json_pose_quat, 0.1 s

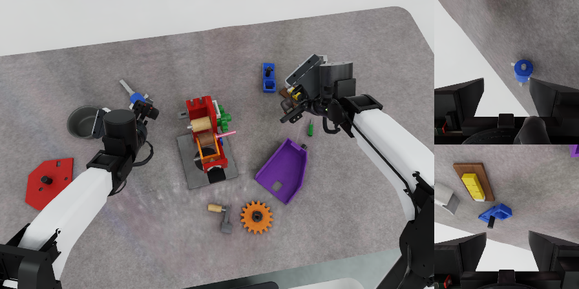R 528 -260 110, 64 19 -74, -44 88 -16, 55. L 551 131 93, 82 -16 -55, -37 60 -71, 58. Camera 162 1 748, 38 -6 -92, -16 -99 0
{"right": {"position": [0.528, -0.260, 0.110], "rotation": [0.357, -0.242, 0.902, 0.007], "gripper": 0.055}, "left": {"position": [0.551, 0.131, 0.093], "rotation": [0.386, -0.358, 0.806, -0.271], "gripper": 0.058}}

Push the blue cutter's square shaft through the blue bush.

{"right": {"position": [0.542, -0.291, 0.100], "rotation": [0.369, -0.150, 0.917, -0.005], "gripper": 0.056}, "left": {"position": [0.570, 0.141, 0.071], "rotation": [0.429, -0.364, 0.807, -0.179], "gripper": 0.059}}
